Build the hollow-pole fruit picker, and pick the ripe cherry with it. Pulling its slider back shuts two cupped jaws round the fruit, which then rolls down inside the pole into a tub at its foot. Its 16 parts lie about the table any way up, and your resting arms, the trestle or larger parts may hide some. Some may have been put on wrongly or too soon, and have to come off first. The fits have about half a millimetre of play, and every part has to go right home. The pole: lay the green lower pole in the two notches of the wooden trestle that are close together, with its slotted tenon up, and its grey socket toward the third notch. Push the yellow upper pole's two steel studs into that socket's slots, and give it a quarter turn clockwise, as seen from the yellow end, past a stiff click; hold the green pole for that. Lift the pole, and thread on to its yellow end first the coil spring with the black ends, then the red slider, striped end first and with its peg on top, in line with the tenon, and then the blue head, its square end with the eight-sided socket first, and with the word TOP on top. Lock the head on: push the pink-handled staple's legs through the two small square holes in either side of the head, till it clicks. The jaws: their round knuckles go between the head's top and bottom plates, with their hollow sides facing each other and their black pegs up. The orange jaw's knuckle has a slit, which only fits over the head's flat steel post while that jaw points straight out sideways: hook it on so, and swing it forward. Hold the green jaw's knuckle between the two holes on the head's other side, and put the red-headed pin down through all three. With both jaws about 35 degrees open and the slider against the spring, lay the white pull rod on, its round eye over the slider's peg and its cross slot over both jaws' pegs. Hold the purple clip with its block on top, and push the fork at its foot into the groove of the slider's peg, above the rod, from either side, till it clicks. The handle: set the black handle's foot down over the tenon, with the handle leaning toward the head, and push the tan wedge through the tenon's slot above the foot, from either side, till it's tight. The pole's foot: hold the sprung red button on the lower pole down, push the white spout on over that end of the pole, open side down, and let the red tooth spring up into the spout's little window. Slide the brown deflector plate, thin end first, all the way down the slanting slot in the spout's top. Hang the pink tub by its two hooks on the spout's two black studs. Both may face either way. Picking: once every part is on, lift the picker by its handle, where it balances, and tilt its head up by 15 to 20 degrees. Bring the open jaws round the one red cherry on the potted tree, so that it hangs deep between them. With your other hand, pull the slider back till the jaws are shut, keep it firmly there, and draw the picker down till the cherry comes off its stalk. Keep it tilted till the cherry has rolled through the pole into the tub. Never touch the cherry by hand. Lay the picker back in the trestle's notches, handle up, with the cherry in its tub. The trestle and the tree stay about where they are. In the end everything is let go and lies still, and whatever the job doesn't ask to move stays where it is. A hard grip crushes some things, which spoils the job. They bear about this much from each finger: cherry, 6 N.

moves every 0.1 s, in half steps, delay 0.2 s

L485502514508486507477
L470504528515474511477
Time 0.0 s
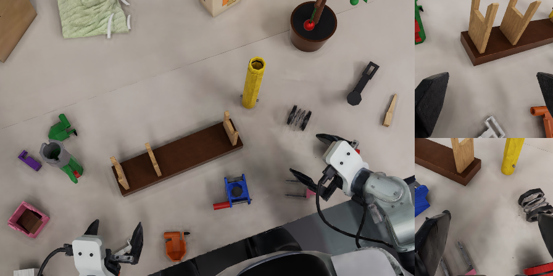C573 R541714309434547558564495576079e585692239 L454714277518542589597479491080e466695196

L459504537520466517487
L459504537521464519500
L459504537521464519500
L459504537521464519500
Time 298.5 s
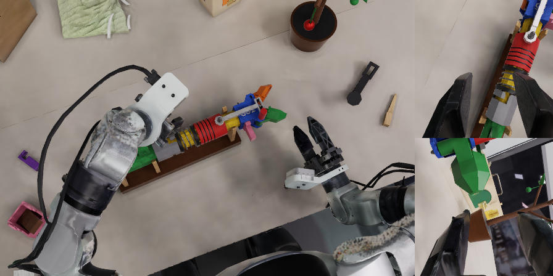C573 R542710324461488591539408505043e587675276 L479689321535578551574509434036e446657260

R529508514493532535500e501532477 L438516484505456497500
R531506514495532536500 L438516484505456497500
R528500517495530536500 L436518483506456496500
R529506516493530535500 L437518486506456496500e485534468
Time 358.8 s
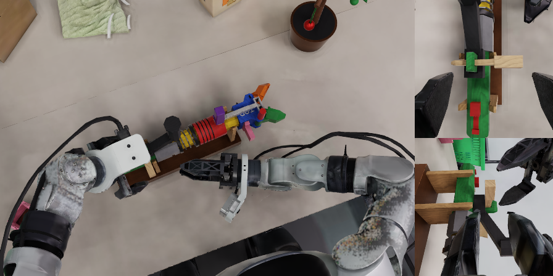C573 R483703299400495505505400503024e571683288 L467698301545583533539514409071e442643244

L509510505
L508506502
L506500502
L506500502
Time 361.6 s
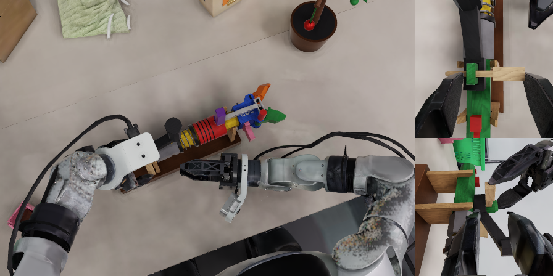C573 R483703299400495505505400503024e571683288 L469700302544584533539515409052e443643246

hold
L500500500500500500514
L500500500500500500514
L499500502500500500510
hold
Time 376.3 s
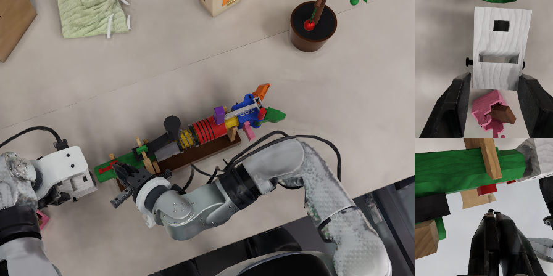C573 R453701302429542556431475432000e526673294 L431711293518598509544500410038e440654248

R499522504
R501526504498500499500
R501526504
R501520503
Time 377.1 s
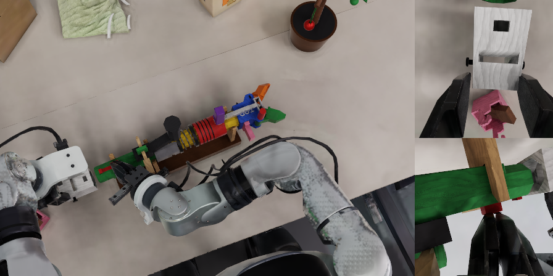C573 R452706303429543556431474432000e526675293 L431711293518598509544500410038e440654248

R502506501
R502504501
R502504501
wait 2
R502504501
R503506499
R503508499
R504510499
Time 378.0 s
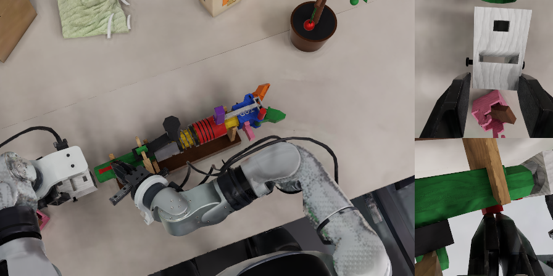C573 R452706303429543556431474432000e526675293 L431711293518598509544500410038e440654248

R503508499
R503508499
R503508499
R503510499
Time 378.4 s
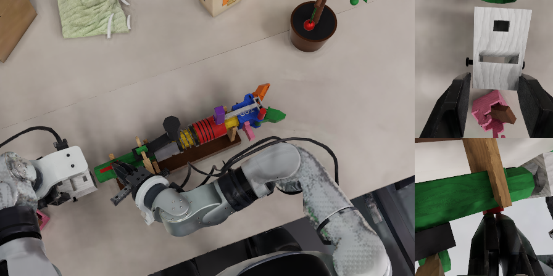C573 R453707303428542556431473432000e526676293 L431711293518598509544500410038e440654248

R504510499
R505512497
R503512497
R504512499
R504512499
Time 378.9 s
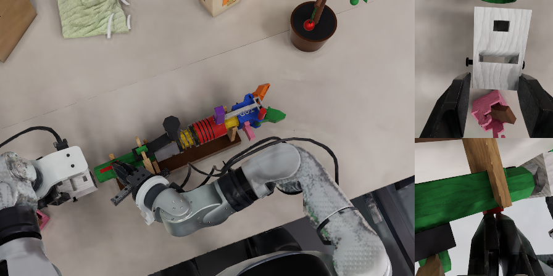C573 R453707303428541556432473432000e526676293 L431711293518598509544500410038e440654248

R503512497
R505512497
R505512497
R503512497 L501498503499498502490
R504512499 L504496508
R504514499 L508496507
R505514497 L511500506
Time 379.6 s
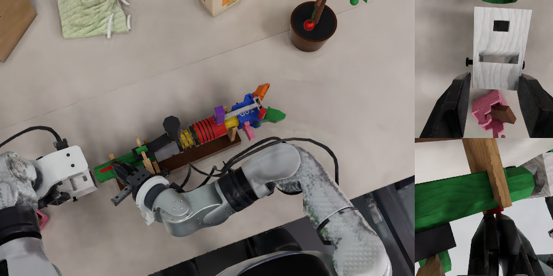C573 R453707303428541556432473432000e526676293 L431710293517598509544500410038e440653248

R505514497 L508500502
R503512497497498495500
R505514497497500495500
R505514497497500495500
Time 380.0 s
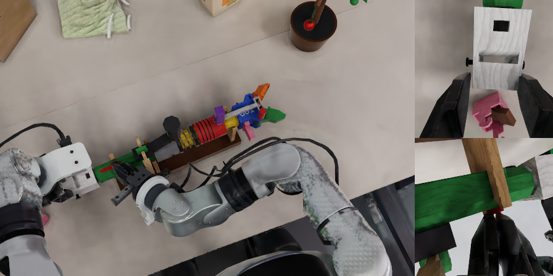C573 R453707303428541556432473432000e526676292 L432710294517598508544500410038e441653249

R504512499
R505512497
R505512497
R505512497
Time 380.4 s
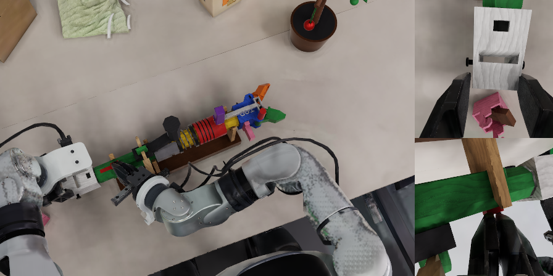C573 R452707303428540556432473432000e527676293 L433710294517598508544500410038e441653249

R504512499 L500500500
R503512499 L503502499
R504512499 L504502501
R505512497 L506502502
R504514495 L504500501
R505514497 L508500502
R505514497 L508500502
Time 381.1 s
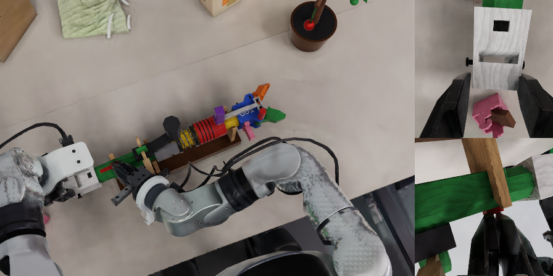C573 R452707303428540556432473432000e527676293 L433710294517598508544500410038e441653249

R503512497 L506500502
R505512497500498494500 L509500505
R505514497498498493500 L515500507
R505514497498500493500 L511500506
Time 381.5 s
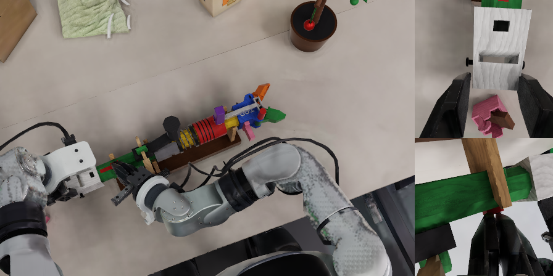C573 R452707303428540556432472432000e527676293 L434710294517598508544500410038e441652249

R504514499 L513500506
R504512499 L515500507
R503512497 L513500506
R504512495 L511500506
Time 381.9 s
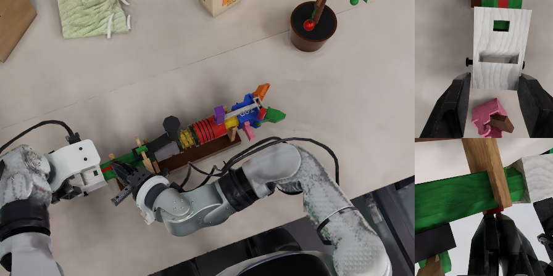C573 R452707303428540556432473432000e527676293 L437710295517598508544500410038e441652249

R505512497 L513500506
R505514497 L511500506
R503512497 L507500504
R505514497 L505500504
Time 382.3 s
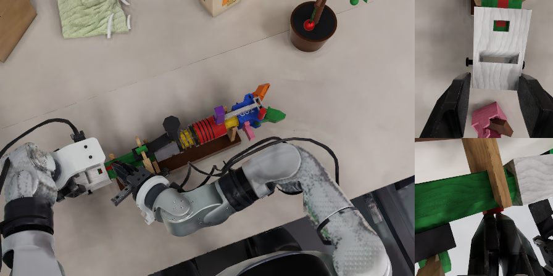C573 R452707303428540556432473432000e527676293 L438710296517598508545500411038e441652250

R503514497 L505500504
R503512497 L505500504
R505514497 L505500504
R504514495 L500500500
R504514495
R505514497
R505514497
R505514497 L504500501
R503514497 L506500502
R504514495 L508500501
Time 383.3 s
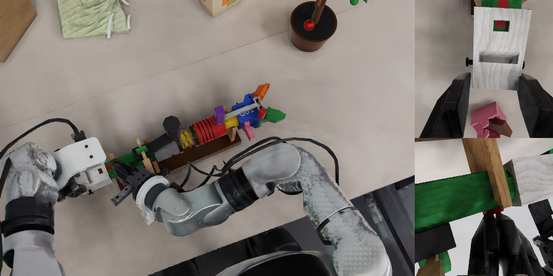C573 R452707303428540556432473432000e527676293 L438710296516598508545500411038e441652250

R506514496 L508500502498502499490
R506514496 L508500502
R505514497 L508500501
R505514497 L508500501
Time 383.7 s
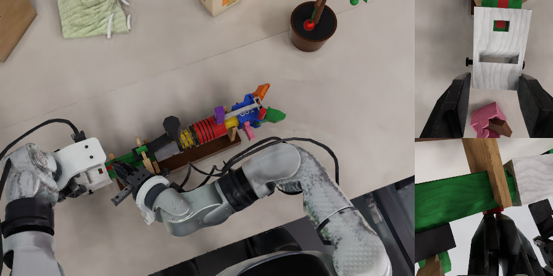C573 R452707303428540556432473432000e527676293 L438710296516598508546500411038e441652250

R505514497 L508500501
R505514497 L508500502
R505514497 L508500502
R505514497 L506500502
R505516497 L508500502
R505514497 L508500502
R505516497 L508500501
R506516496 L508500502499502497508
R505516497 L508500502
R506516496 L506500502
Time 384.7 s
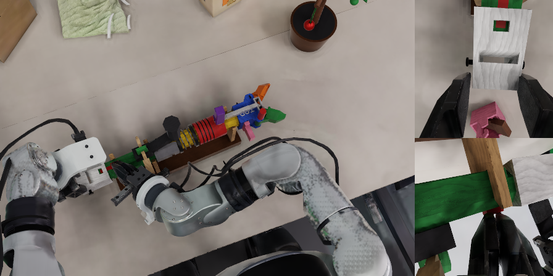C573 R452707303428540556432473432000e527676293 L438710296516598508546500411038e441652250

R506516496 L508500501
R506516496 L508502501500500500500
R505516497 L508502501
R505516497 L506502502499498502500
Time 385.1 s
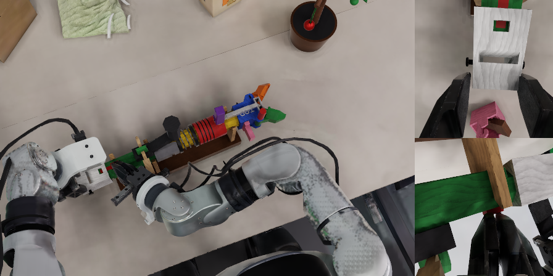C573 R452707303428540556432473432000e527676293 L438710296516598508546499411039e441652250

R505516497 L506502502
R506516496 L504502501500498500500
R506516496 L506502502
R506516496 L506500502497500501500
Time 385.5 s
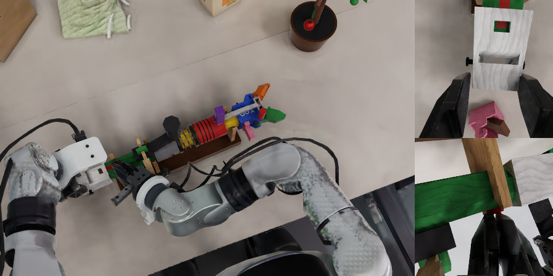C573 R452707303428540556432473432000e527676293 L438711296515599508547500412039e441651250

R505516497 L506500502
R505516497 L504500501
R505516497 L506500502
R506516496 L506500502
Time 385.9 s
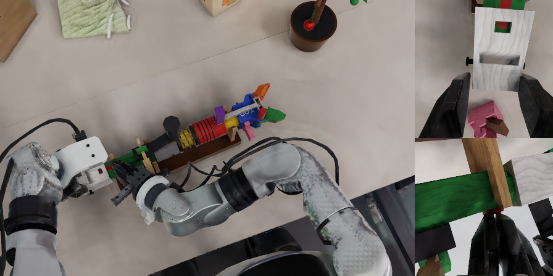C573 R452707303428540556432473432000e527676293 L438711296514599507548500412039e442651250

R506516496 L506500502
R506516496 L500500500500500500500
R505516497
R505516497
R505516497
R506516496
R506516496
R506516496
R506516496
R505514497
R505514497
R505516497
R505516497
R505516497 L502498501
R506514496 L504496499
R506514496 L504496499
R506516496 L506494500
R505516497 L504494501
R505516497 L504494501
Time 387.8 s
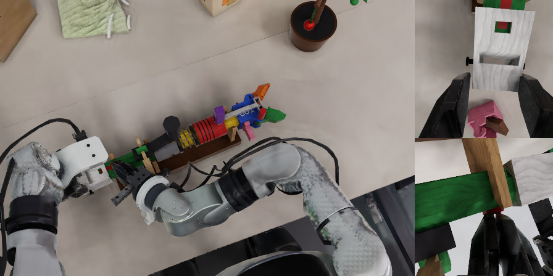C573 R452707303428540556432473432000e527676293 L438711296513599507549500413039e442651250

R505516497 L504494501
R504514495 L506496502
R506514496 L506496502
R506516496 L503494503
R504514495 L503494503
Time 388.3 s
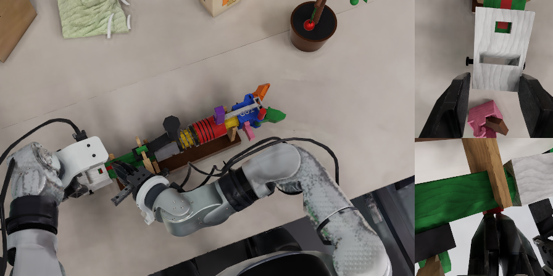C573 R452707303428540556432473432000e527676293 L438711296513599507549500413039e442651250

R505514497 L503496503
R505514497 L504496501501504498500
R505514497 L504496501501506498500
R505514497 L504496501501508498500
R505514497 L504496501501510498500
R505514497 L504498499500510500500
R505514497 L504498499500510500500
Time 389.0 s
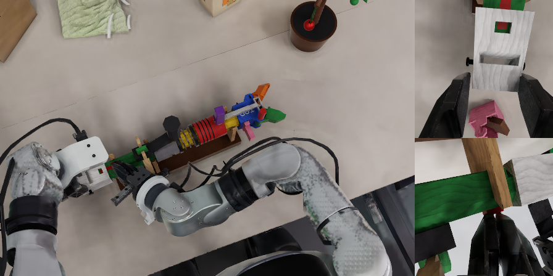C573 R452707303428540556432473432000e527676293 L438711296514599508547500412039e442651250

R505514497 L504498499498510499500
R503514497 L502498501498510499500
R505514497 L503498499498508499500
R505512497
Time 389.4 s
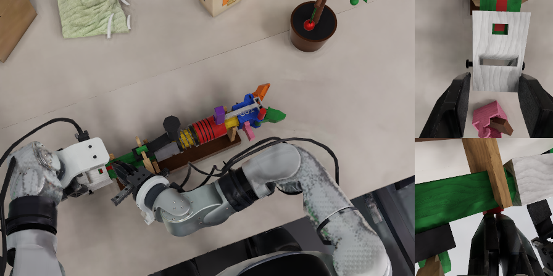C573 R452707303428540556432473432000e527676293 L439710296514599507542500409038e442651250

R504512495
R505512497
R503512497
R503512497
R505512497
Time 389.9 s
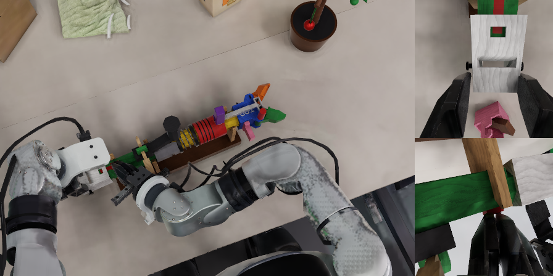C573 R452707303428540556432473432000e527676293 L439710296514599507541500409038e442651250

R505512497
R505504497
R505494497
R509488492
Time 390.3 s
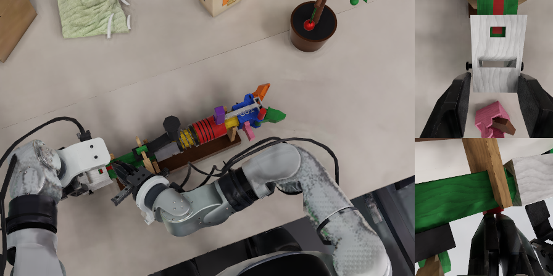C573 R452707303428541556432474431000e527676293 L439710296514599507540500408038e442651250

R509482490
R510476489
R508474488
R502476492
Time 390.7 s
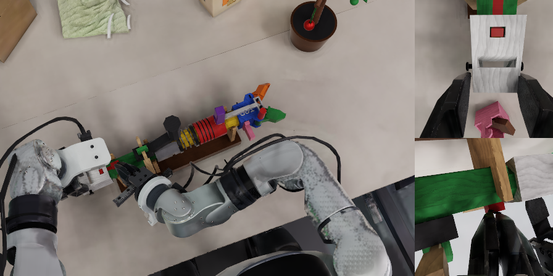C573 R455706302430544556430476432000e527674294 L439710296515599506540500408038e442651250

R499484496
R498490499
R498492499
R498492499
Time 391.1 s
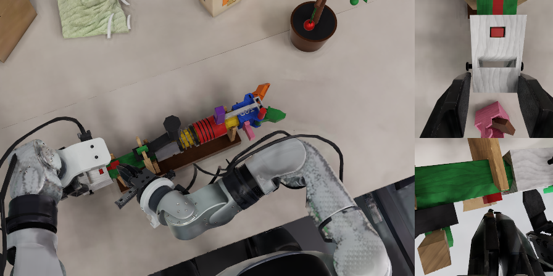C573 R455704301430544556431475432000e528673294 L439710296515599506540500408038e442651250

R498492499
R498492499
R498496499
R500498500
hold
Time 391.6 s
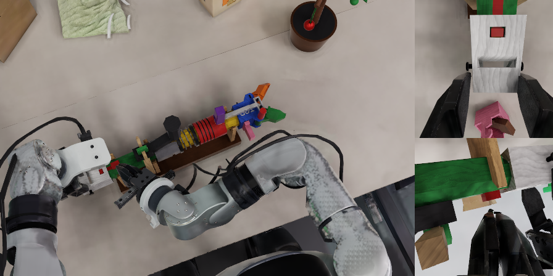C573 R455703301429544556431475432000e528673294 L439710296515599506540500408038e442651250

hold
L500500500500500500514
L500500500500500500514
L498500499500498500508
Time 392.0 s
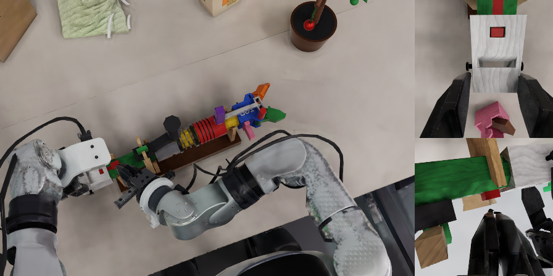C573 R455703301429544556431475432000e528673294 L440710296515599506539500408043e442651250

hold
hold
hold
L492466498
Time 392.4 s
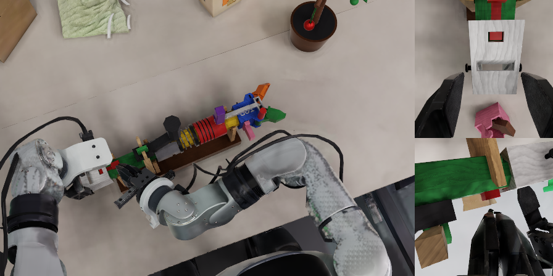C573 R455703301429544556431475432000e528673294 L440710296515599506539500408051e442651250

L489430496
L490440499
L494474498
L496496499
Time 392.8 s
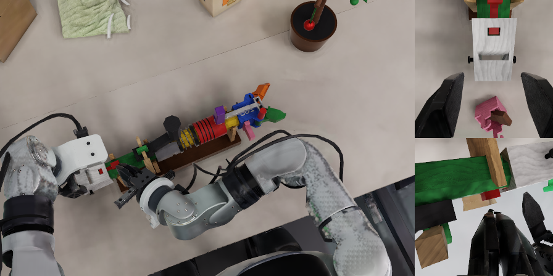C573 R455703301429544556431475432000e528673294 L439702296516599506540500408051e442649249

L496496501
L496496501
L497496501
L497498501
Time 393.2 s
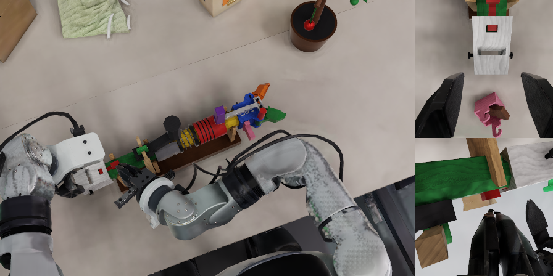C573 R455703301429544556431475432000e528673294 L439702295516599506540499408051e442648249

L499498502
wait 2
R525486493498500506540 L499498502502500501493
R551472485495500509540 L500500500500500500493
R560464477494498511540
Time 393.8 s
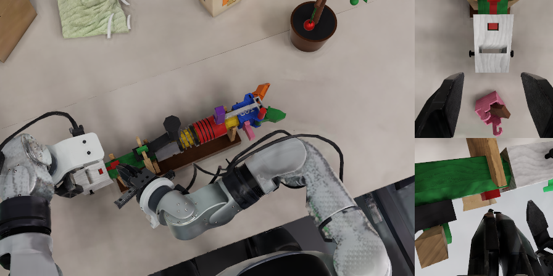C573 R456702301429544556431474433011e530673295 L438701295515599506540499408048e442648249

R567472488489498513533 L494504494501510504500
R572478504486500518520 L485508487501520511500
R568476503484498524508 L481510481500526513500
R565474502483496526500 L477512480499528515500
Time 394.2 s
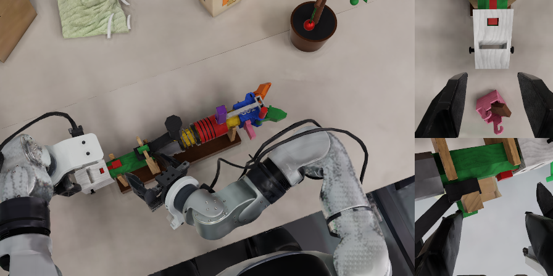C573 R470698302428542555431465437063e541672298 L437702295513599506536501407045e442648248

R565474506483496528500 L477514480499530515500
R563474508483496526500 L480514479499528515500
R561476505483494528500 L480516479498528514500
R563478506481494527500e602484459 L478516476498528514500
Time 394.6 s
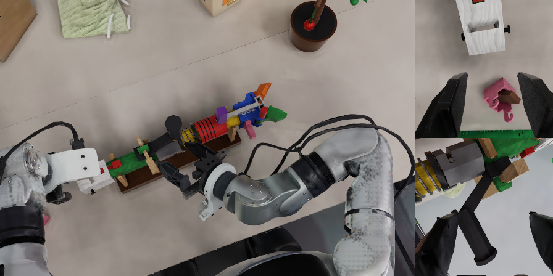C573 R483694306423537553436449442064e559671297 L433703291505600506520505402045e441648245

R563482508481496525500 L480514479498528514500
R561478507481496525500 L478516476498528514500
R562478510481496525500 L480518477498530514500
R564484510479496525500 L480518477498528514500
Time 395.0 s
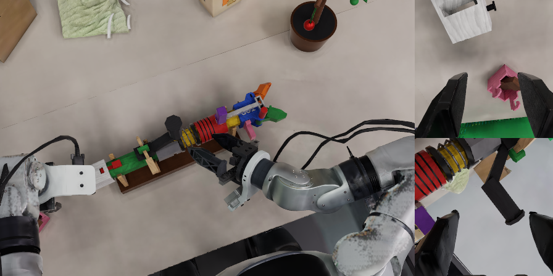C573 R496691309418529550445435447064e576666289 L429705288498600506504506400045e440648242

R563486508477496526500 L480520477498530514500
R566488511477496526500 L480520477498530512500
R565488513477498526500 L480520477498528512500
R570490518477500526500 L482520477498528512500
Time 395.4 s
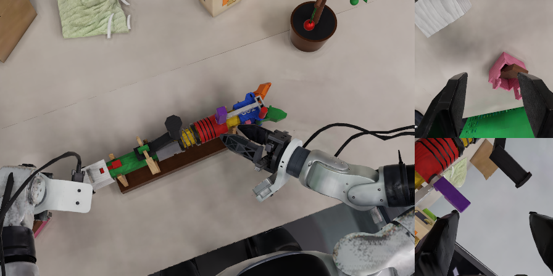C573 R508687313414522547455423454064e586656278 L425707284490599507486506401045e439649239

R572492519475500525500 L483522475498530512500
R573492522476502524500 L483522475496530511500
R569494520476502522500 L483522475496528511500
R563494518479502520500 L486520479497524510500
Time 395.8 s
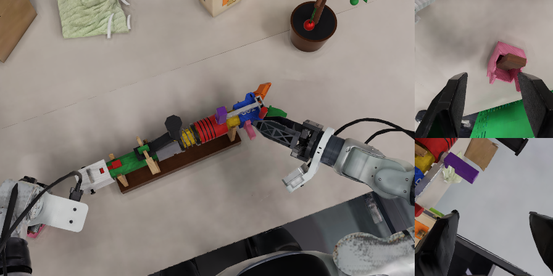C573 R520683316412514544468413463064e589649270 L422710281484598510470505405045e439649237

R558498517482504517500 L488518479498520508500
R550500514485504514500 L491516482496516505500
R542500514486504510500 L494516485497514503500
R534502511489504507500 L498514487497510503500
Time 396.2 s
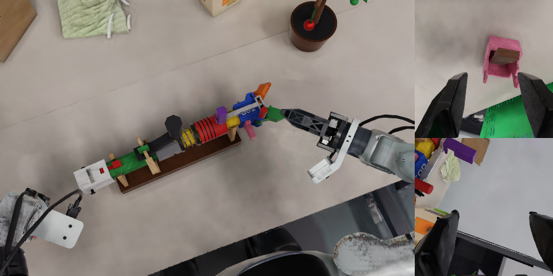C573 R529681318410508543478407471064e589647267 L419712278480597513458503409045e438650234

R523504507492506504500 L494514485497510503500
R515504505495506503500 L492514485497512503500
R511506504496504501500 L491516482496514505500
R510504503 L487516481498514506500
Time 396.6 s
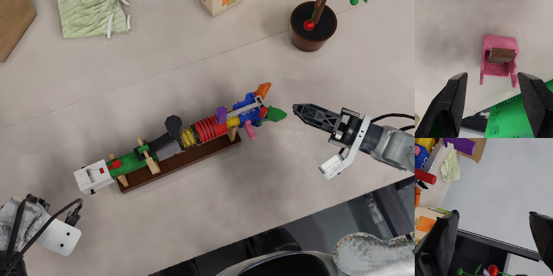C573 R532681319410507543480406474064e589647267 L418713277479597514451502413045e438650233

R510506503 L491516482496514505500
R510506503 L495514484496514505500
R507504504 L498512487497508503500
R505502504 L501510490
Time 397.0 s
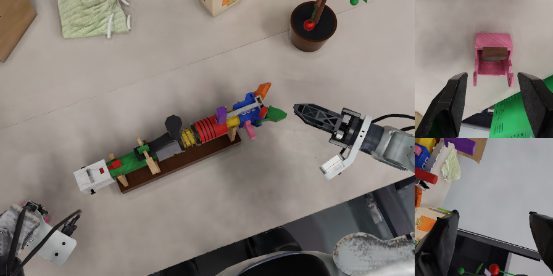C573 R532681319410508543480405475064e589647267 L416714275476596517445500417045e438650232

L502510492
L502508492
L502508492
L502508492
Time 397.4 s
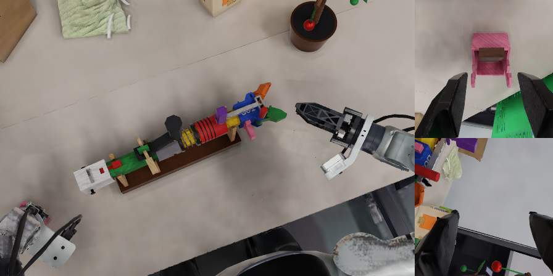C573 R533681320410508544480405476064e589647267 L415715275475595517443500418045e438651231

L500506494
L499504496
L501502498
hold
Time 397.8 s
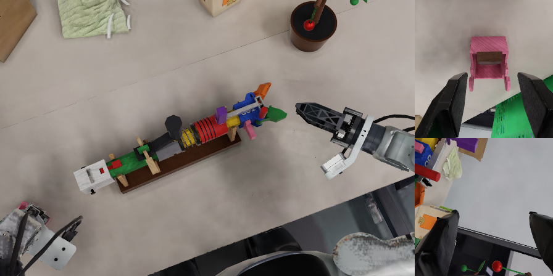C573 R533682320410508544480405476064e589647267 L416715274476596516443499418045e438651231

hold
L496514505
L494524511
L490526511
L489518513
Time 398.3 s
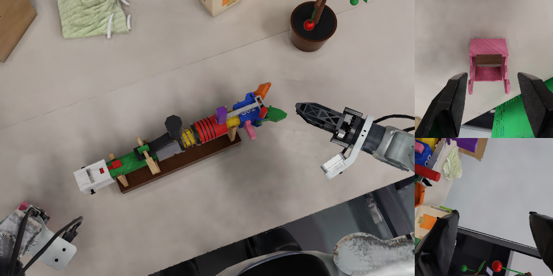C573 R533682320410508544480405476064e589647267 L415718274476596515443499418045e438651233

L491512510
L492512506
L492512504
L492514504
